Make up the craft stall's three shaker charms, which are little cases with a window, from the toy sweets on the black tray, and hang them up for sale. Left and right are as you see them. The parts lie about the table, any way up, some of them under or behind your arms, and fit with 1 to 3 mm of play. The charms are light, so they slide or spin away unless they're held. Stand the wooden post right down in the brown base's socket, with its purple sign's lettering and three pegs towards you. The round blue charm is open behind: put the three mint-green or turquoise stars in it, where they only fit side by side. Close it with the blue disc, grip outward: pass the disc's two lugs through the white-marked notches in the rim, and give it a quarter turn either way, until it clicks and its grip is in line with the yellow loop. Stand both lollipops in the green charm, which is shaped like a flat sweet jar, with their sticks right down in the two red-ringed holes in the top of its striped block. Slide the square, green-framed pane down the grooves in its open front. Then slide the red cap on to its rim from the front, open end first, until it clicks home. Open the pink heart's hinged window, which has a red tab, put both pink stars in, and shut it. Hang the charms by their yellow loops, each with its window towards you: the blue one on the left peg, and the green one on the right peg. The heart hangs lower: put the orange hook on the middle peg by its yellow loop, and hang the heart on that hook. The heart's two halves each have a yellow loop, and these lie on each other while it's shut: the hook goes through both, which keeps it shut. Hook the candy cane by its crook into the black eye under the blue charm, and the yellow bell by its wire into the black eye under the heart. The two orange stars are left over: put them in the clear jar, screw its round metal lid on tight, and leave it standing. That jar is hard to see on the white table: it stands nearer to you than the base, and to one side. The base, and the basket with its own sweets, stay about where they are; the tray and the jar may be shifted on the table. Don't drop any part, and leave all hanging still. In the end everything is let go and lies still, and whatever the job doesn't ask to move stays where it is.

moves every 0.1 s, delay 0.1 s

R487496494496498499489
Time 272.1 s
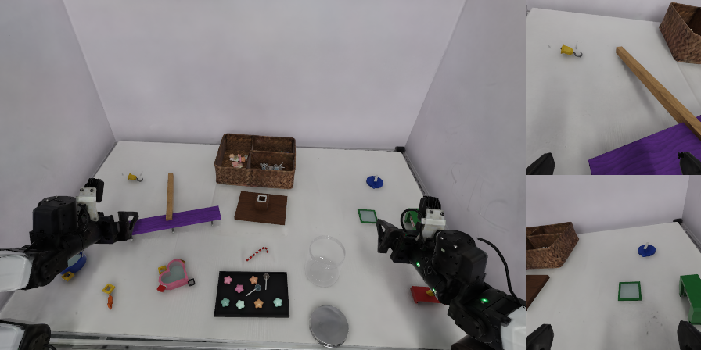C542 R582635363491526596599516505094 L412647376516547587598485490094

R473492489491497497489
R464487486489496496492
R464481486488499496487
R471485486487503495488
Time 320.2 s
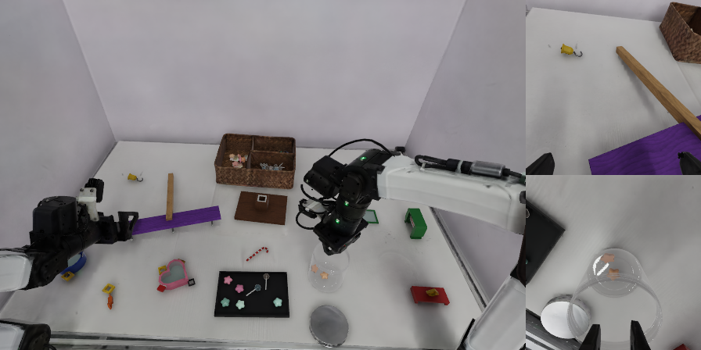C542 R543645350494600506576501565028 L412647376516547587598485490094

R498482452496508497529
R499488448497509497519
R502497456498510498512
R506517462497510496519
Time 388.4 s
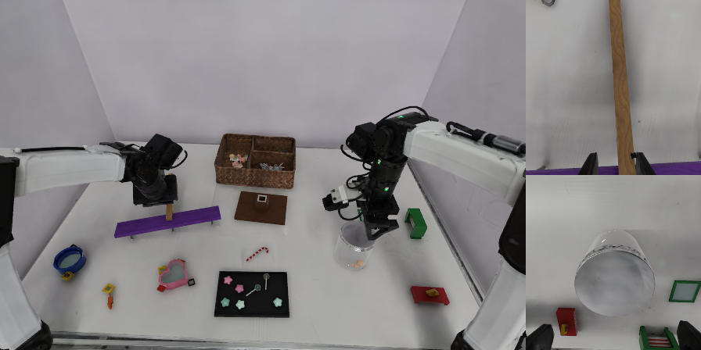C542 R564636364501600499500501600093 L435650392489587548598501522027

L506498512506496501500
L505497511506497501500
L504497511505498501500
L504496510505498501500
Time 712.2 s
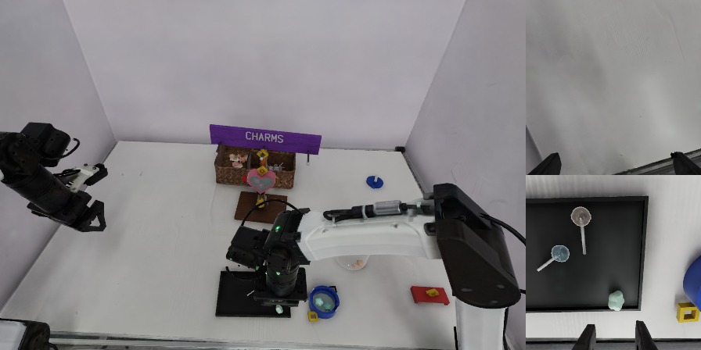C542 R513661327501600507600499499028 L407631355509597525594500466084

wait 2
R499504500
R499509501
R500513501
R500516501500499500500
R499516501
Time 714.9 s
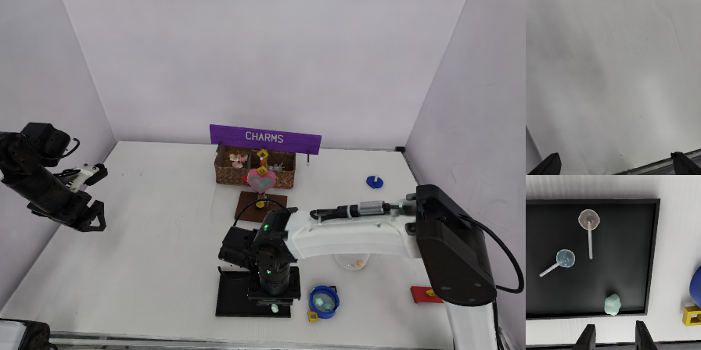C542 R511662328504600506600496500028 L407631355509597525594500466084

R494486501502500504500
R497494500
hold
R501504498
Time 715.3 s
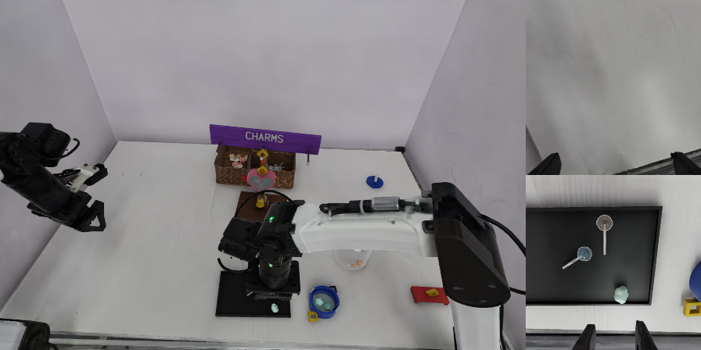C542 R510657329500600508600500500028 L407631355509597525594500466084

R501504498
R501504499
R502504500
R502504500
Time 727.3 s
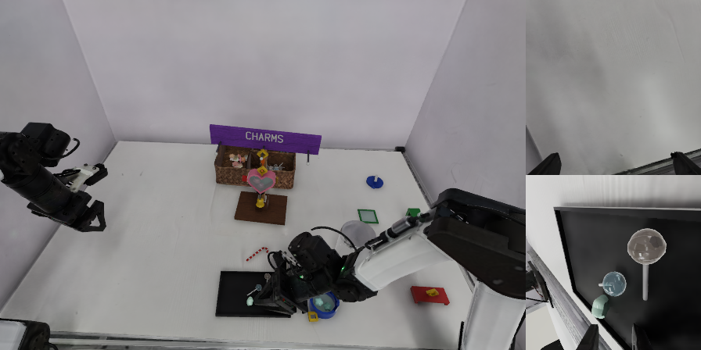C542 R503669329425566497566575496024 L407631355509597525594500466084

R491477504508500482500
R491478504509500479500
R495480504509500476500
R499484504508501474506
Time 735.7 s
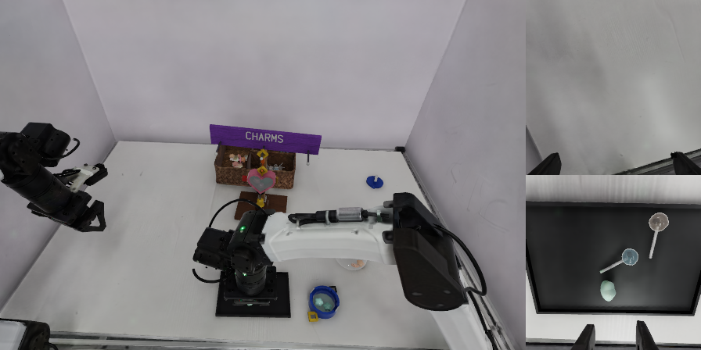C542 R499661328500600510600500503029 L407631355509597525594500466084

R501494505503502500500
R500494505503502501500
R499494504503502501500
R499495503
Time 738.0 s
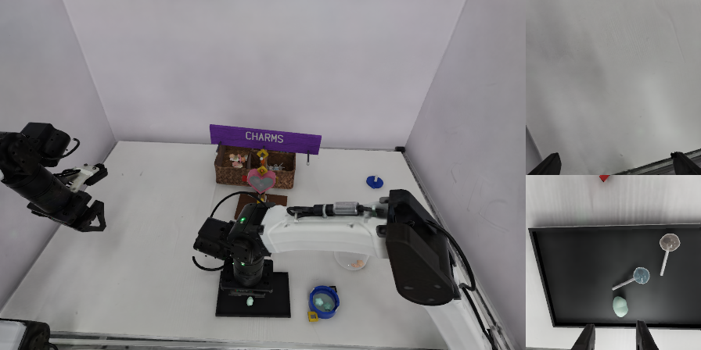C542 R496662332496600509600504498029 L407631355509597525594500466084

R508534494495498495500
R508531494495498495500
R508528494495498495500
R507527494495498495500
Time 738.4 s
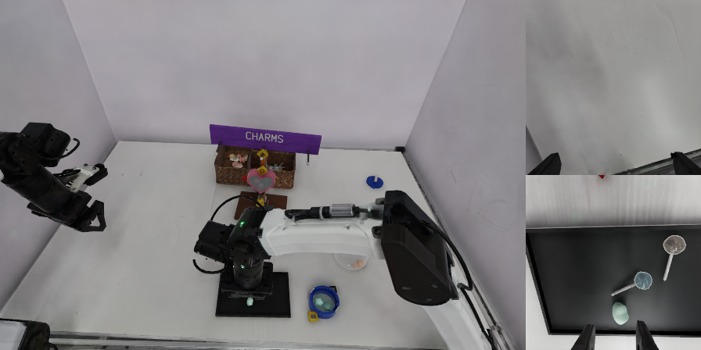C542 R496664332496600509600504498029 L407631355509597525594500466084

R508527494495498495500
R508527494495498495500
R508524494495498495500
R505515496497499497500
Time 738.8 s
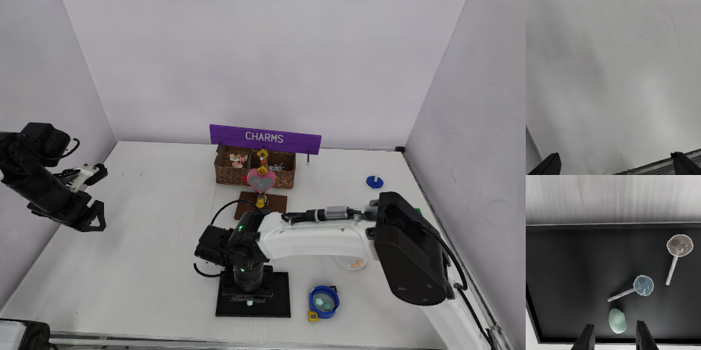C542 R498670331500600505600500499029 L407631355509597525594500466084

R501504499
R499497501
R499498500
R499498501
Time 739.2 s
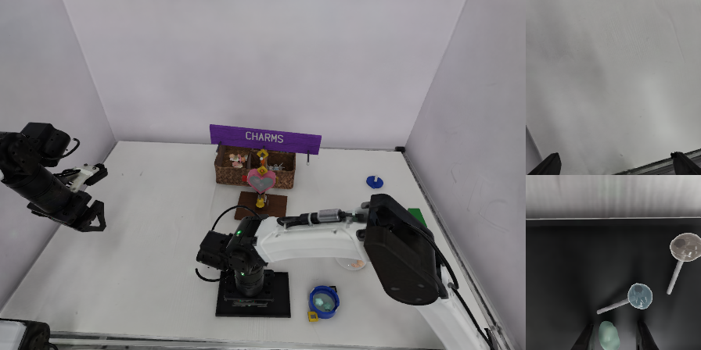C542 R498671331501600504600499500029 L407631355509597525594500466084

R499498500
R499498500
R499498501
R499498501
R499498500
R500498500
R500498501
R500498500
R499498500
R500498500
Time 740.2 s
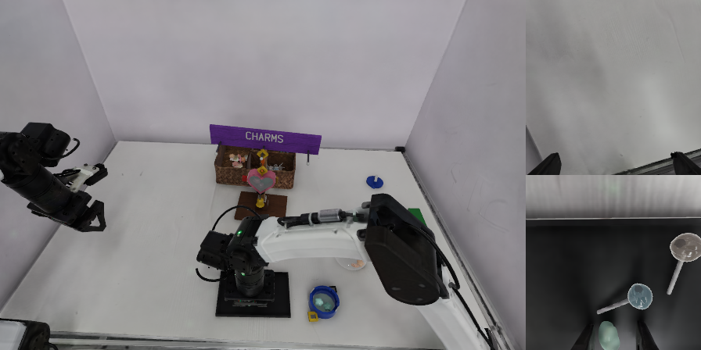C542 R498671331501600504600499500029 L407631355509597525594500466084

R500498500
R500498500
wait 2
R501498500
R503498500
R505497501
R506496500
R507495500
R507495501
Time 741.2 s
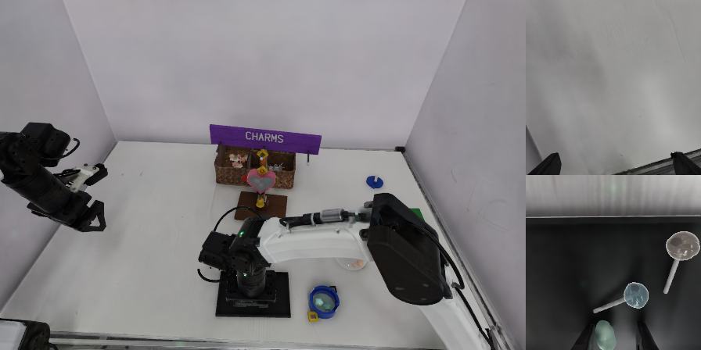C542 R499671330500600504600500500029 L407631355509597525594500466084

R507494502
R507493502
R506492503
R505491503
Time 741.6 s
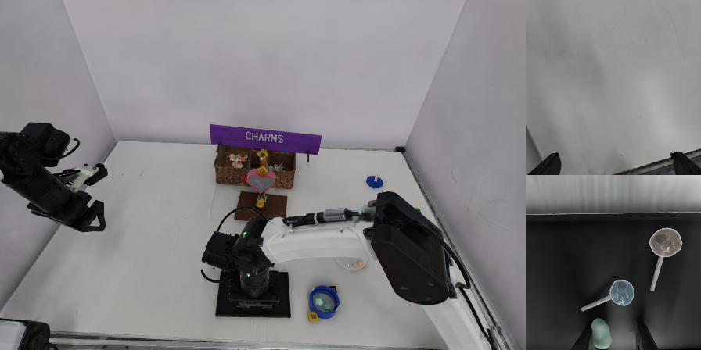C542 R501671330501600504600499500029 L407631355509597525594500466084

R505491503
R506492502
R505494502
R503495502
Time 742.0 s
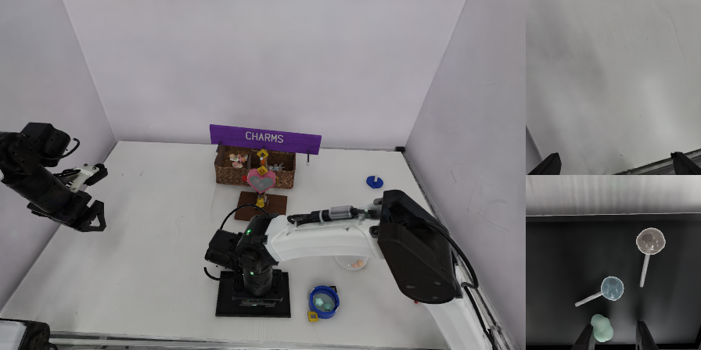C542 R502670330501600504600499499029 L407631355509597525594500466084

R501496502
R501496502
R501496502
R501496502
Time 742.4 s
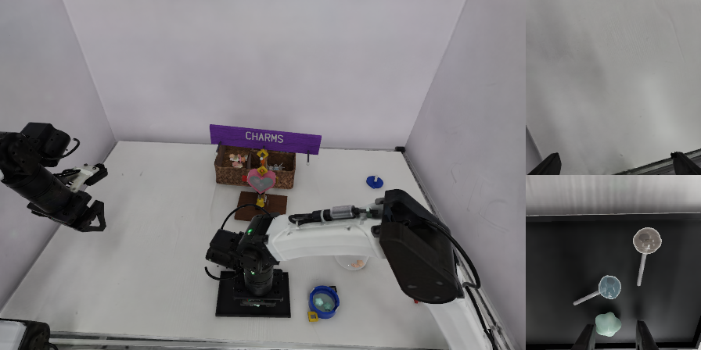C542 R502670330501600504600499499029 L407631355509597525594500466084

R501496502
R501496501
R501497500
hold
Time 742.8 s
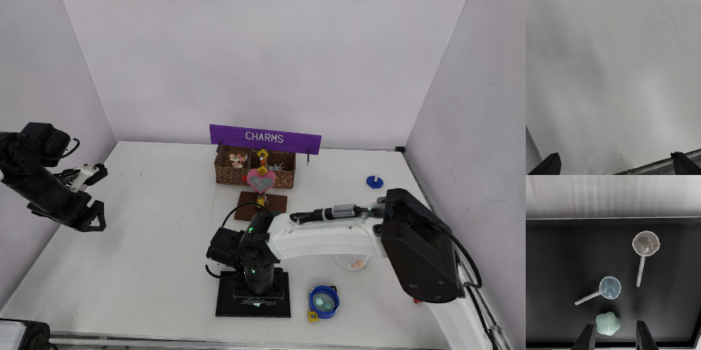C542 R502669331500600504600500500029 L407631355509597525594500466084

hold
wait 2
R498500499497501499500
R495499498494502500500
R494501498494502500500
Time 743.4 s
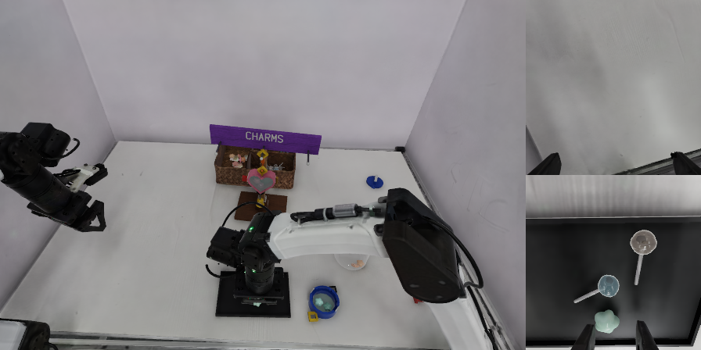C542 R503668331501600503600499500029 L407631355509597525594500466084

R494506498495502500500
R497514497496501499500
R498518496496501499500
R498520497496501499500
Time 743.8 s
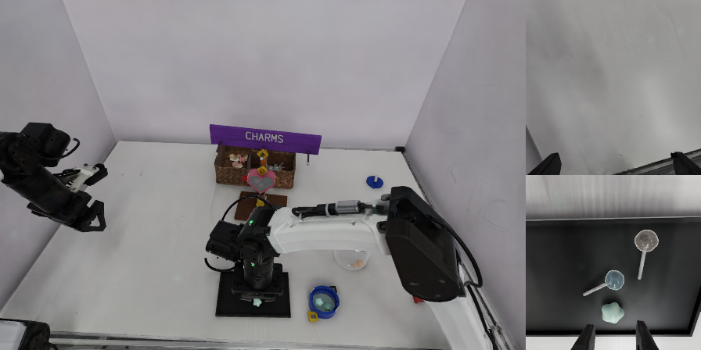C542 R502666331499600502600501499029 L407631355509597525594500466084

R499522497496501498500
R500522497497501498500
R500522497497501498500
R500520497497501498500
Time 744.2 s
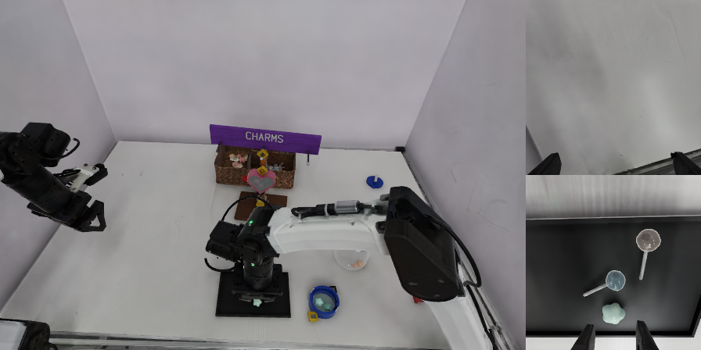C542 R501666331498600501600502499029 L407631355509597525594500466084

R501520497497501497500
R501520496497501497500
R501520496497501497500
R501518497497501498500
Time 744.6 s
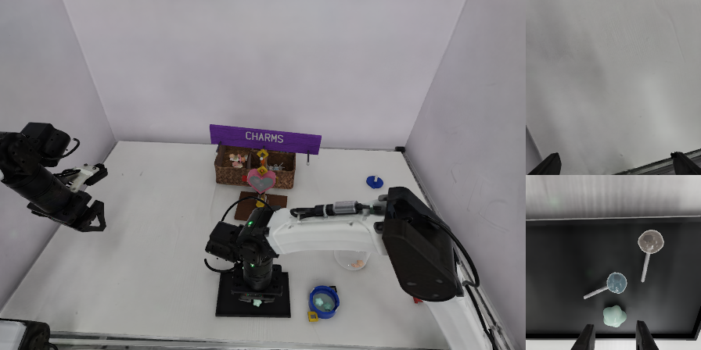C542 R501668331499600501600501499029 L407631355509597525594500466084

R500510498
R500503499
hold
hold
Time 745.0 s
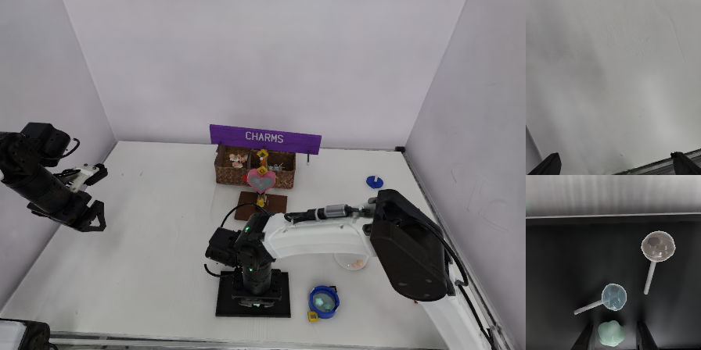C542 R502672330501600499600499498029 L407631355509597525594500466084

hold
R500500500500500500483
R500500500500500500483
R501500500500500499488
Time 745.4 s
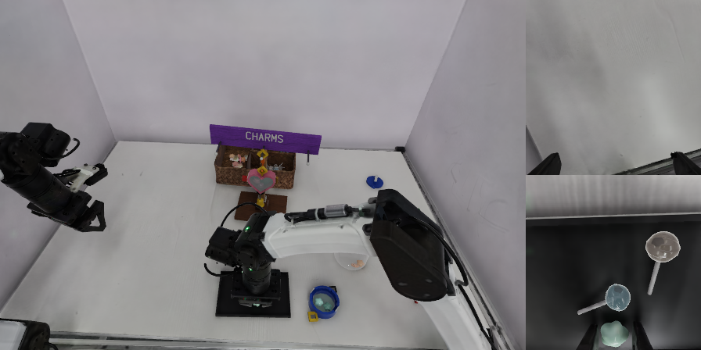C542 R501672330500600499600500498016 L407631355509597525594500466084

hold
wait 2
R502485500500500499506
R502470499
R500470500
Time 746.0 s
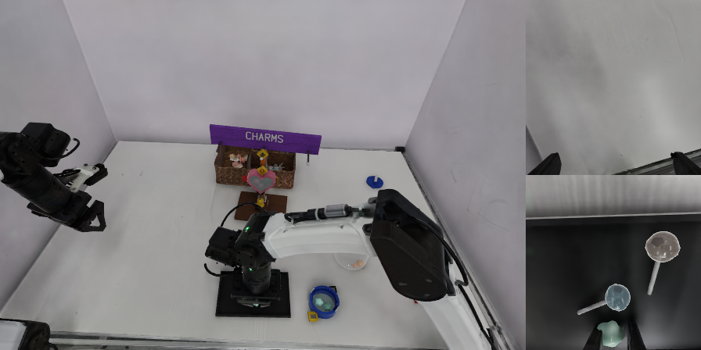C542 R502671330502600498600498498016 L407631355509597525594500466084

R497473501
R497479502
R498482501
R496482502502499503500
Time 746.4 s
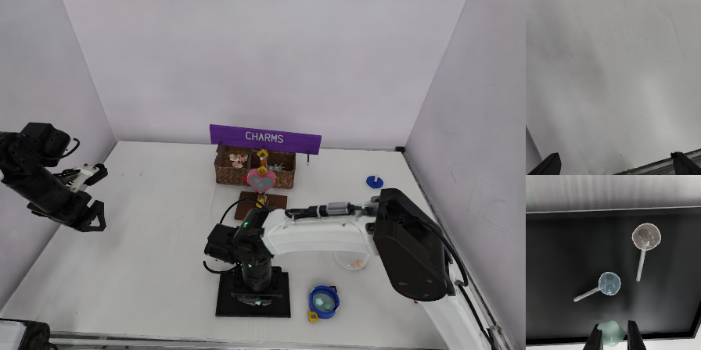C542 R503669330503600497600496498016 L407631355509597525594500466084

R495482502502499504500
R494483503502499504500
R494484503502500504500
R495488502502500503500
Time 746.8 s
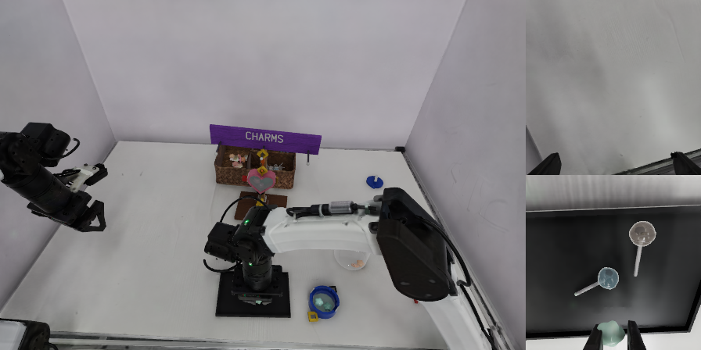C542 R502665330501600498600499498016 L407631355509597525594500466084

R498496501
hold
R501504499
R501504500
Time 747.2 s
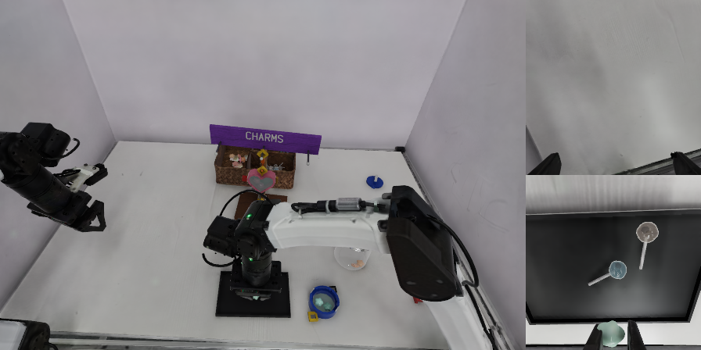C542 R501663331499600499600501498016 L407631355509597525594500466084

R501504500
R502504500
R502504500
R502504500
R502504500
R502503499
R517501501499496499500
R532499502499493499500
R541496503499490499500
R540486508500488502500
R535482511501486505500
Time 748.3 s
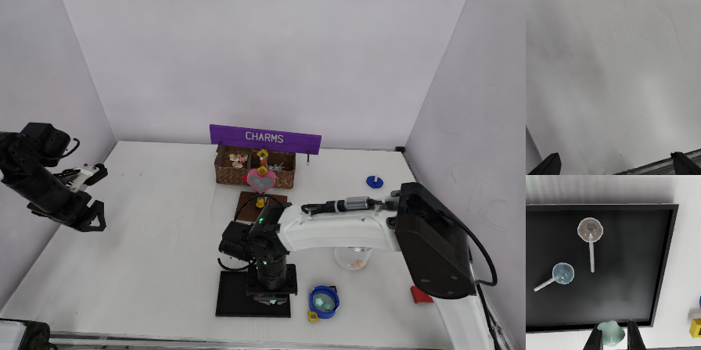C542 R514664330505600497600495502016 L407631355509597525594500466084

R533485508501486505500
R536489507501485504500
R536491507501485503500
R534492507500485503500
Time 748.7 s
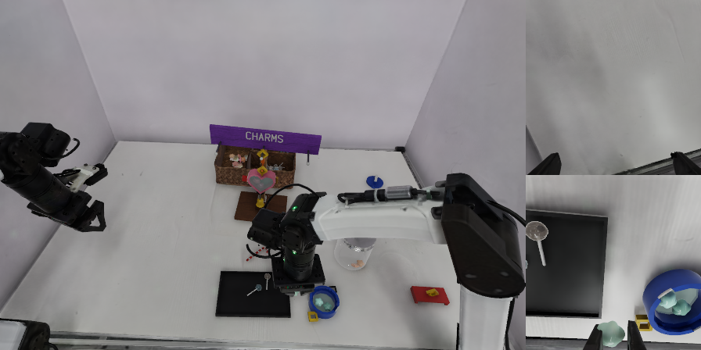C542 R525661332504600497599497511016 L407631355509597525594500466084

R523493506500488503500
R518494505500489503500
R516496503500490503500
R517497502500491502500
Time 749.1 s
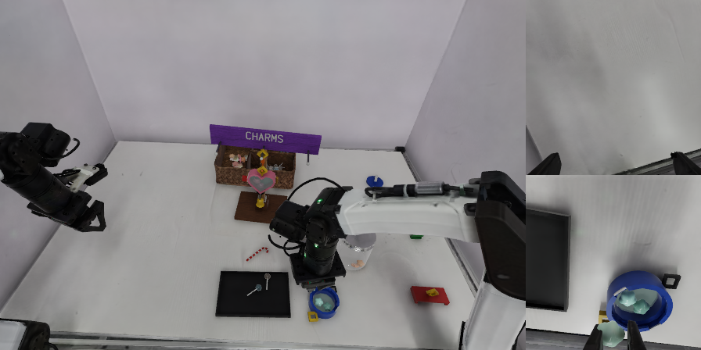C542 R534659334503600497598498521016 L407631355509597525594500466084

R515496503500492503500
R511496503500493503500
R509498502500493502500
R508499501500494502500
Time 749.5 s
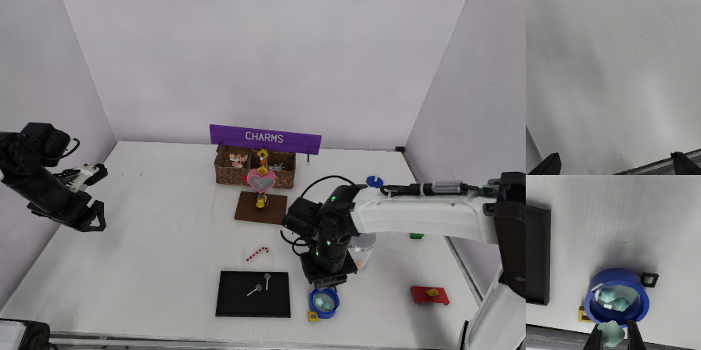C542 R539657335503600497597498525016 L407631355509597525594500466084

R508499501500494502500
R509498501500495502500
R507497502500496502500
R504498502500496502500
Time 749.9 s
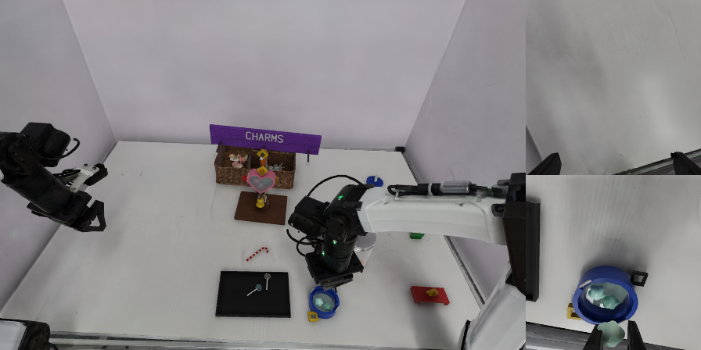C542 R542657335502600497596499528016 L407631355509597525594500466084

R502500501500497502500
R501501500500497501500
hold
hold
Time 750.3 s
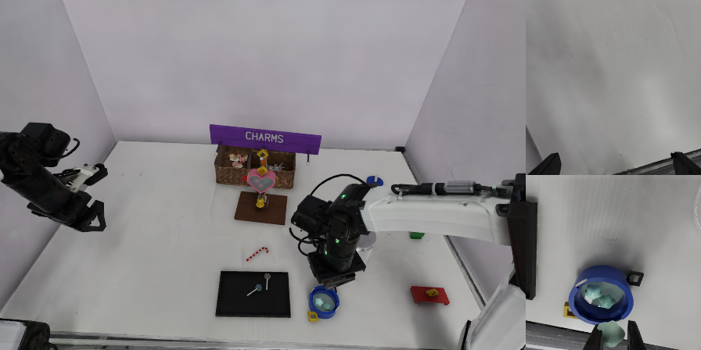C542 R542657335502600497596499529016 L407631355509597525594500466084

hold
R499504499500495502500
R498508497500493502500
R498511496500491502500
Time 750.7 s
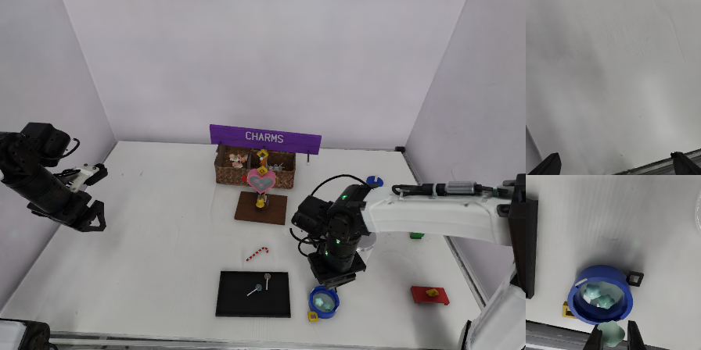C542 R543658335502600497594499533016 L407631355509597525594500466084

R497513497500490502500
R495513497500490502500
R495512498500490502500
R495510498500493502500
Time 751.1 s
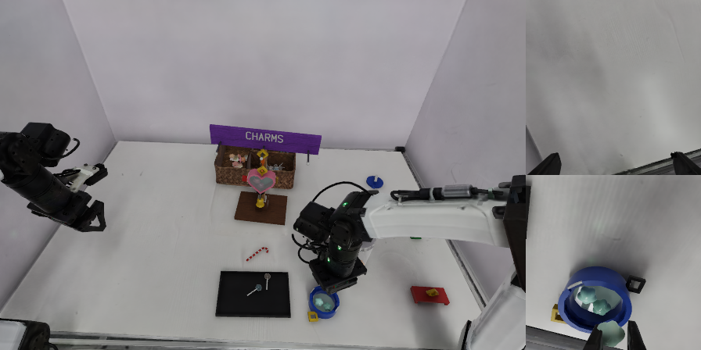C542 R543661334502600497592499539016 L407631355509597525594500466084

R495509499499495501500
R495510498499497501500
R495510498
R497512498
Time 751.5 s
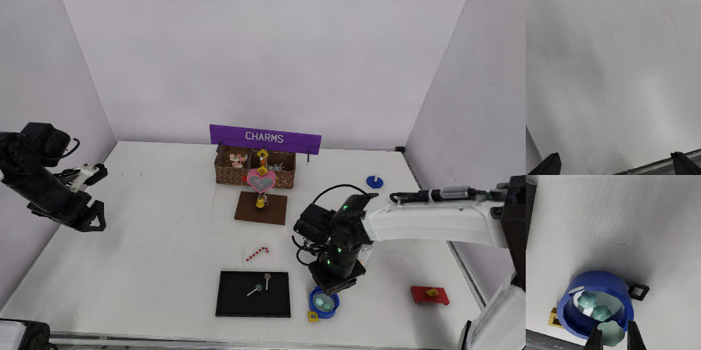C542 R543662334500600499590500543016 L407631355509597525594500466084

R497513497
R497514497
R497513497
R497511497
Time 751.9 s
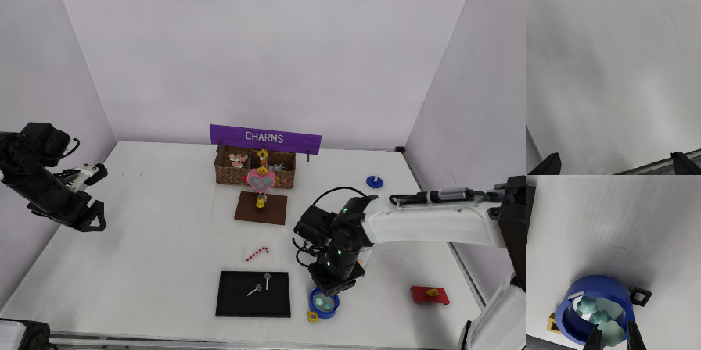C542 R543664335500600499590501543016 L407631355509597525594500466084

R498509497
R498508496
R498508496
R499508496
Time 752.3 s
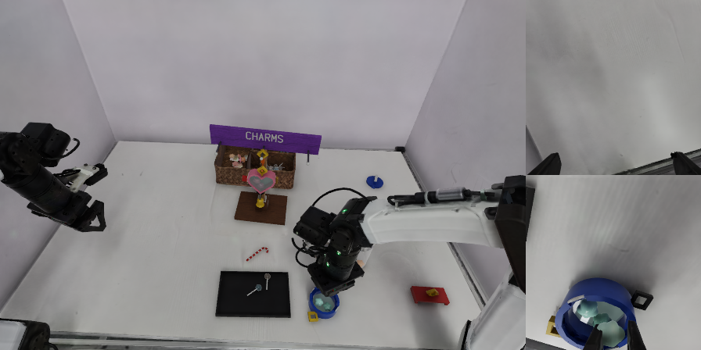C542 R542664335499600499590501543016 L407631355509597525594500466084

R499507496
R499504496
R498502497
R498500498
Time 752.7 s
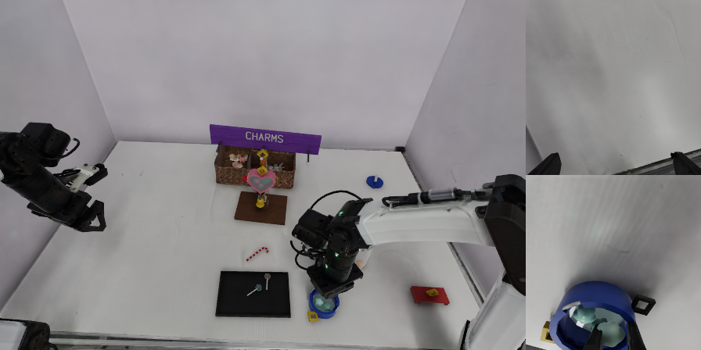C542 R542666334501600498590500544016 L407631355509597525594500466084

hold
hold
hold
hold
R501500500500500500514
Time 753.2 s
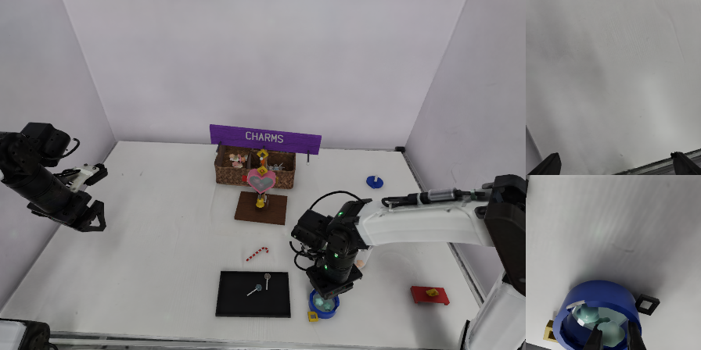C542 R542666334501600497590501544016 L407631355509597525594500466084

R500500500500500500507
hold
hold
hold
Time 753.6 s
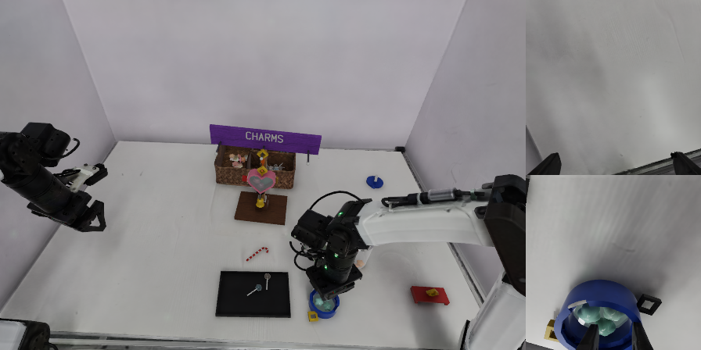C542 R542666334500600497590501544023 L407631355509597525594500466084

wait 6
R500494500
R500487500
R500481500
R499475501
R497476503
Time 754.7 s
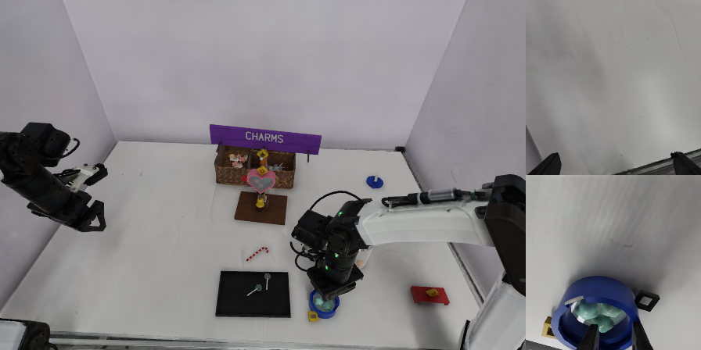C542 R543666333502600496590500544023 L407631355509597525594500466084

R496479504502500502500
R496483503502500502500
R496486503502500502500
R496486504502500503500
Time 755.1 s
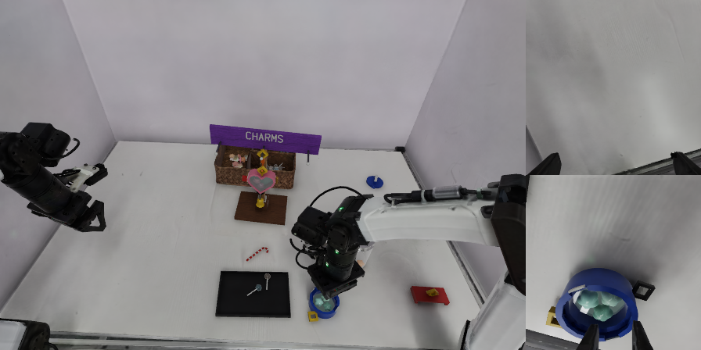C542 R543663333503600495590499544023 L407631355509597525594500466084

R495487505503500503500
R495488504503500503500
R497491503502500502500
R499496501
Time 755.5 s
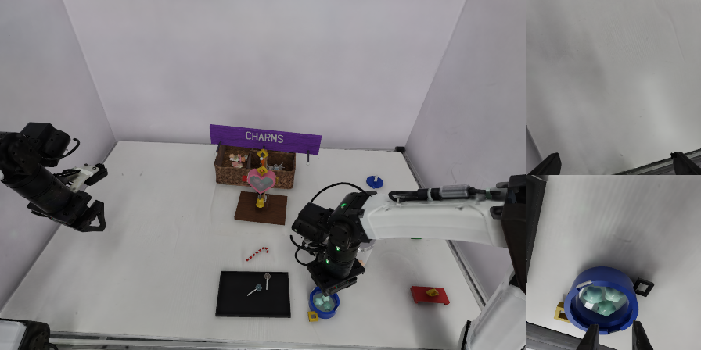C542 R542661334500600497590501544023 L407631355509597525594500466084

hold
hold
hold
hold
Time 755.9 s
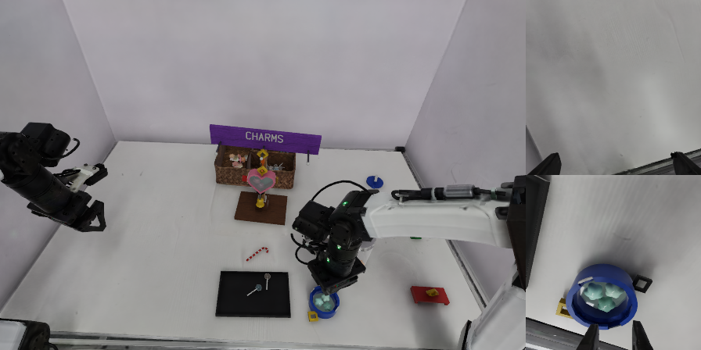C542 R542660333501600497590501544023 L407631355509597525594500466084

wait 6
R499500498504504501517
R498499496508507503517
R498497494511511504529
R500496493513513504519
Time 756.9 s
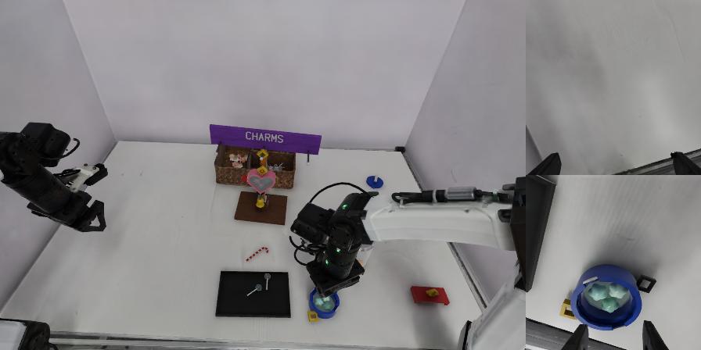C542 R541659332499600502591500543047 L407631355509597525594500466084

R500496495513515504529
R500498496513516504518
R502501499510514503511
R502501499510514503519
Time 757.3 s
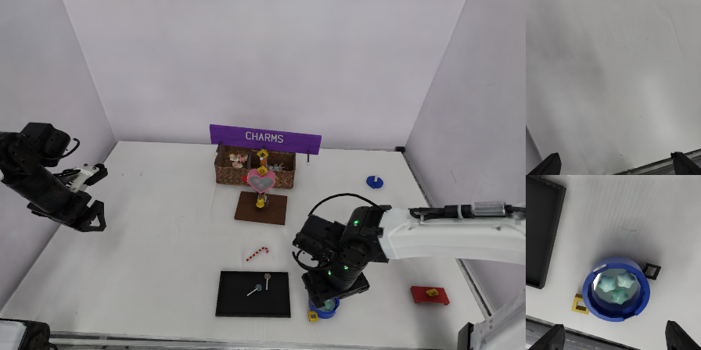C542 R540657329496599513594500533075 L407631355509597525594500466084

R502500500511514504518
R502500499510512503511
R503501501507509502500
R503501504505507502500
